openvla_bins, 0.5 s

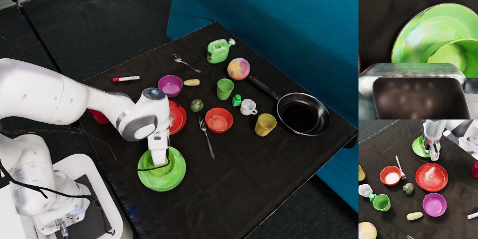R -78 119 875, 0 72 70, 10 70 -71, 2. Camera 860, 0 -54 -84

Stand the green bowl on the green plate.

128 130 131 129 128 128 0
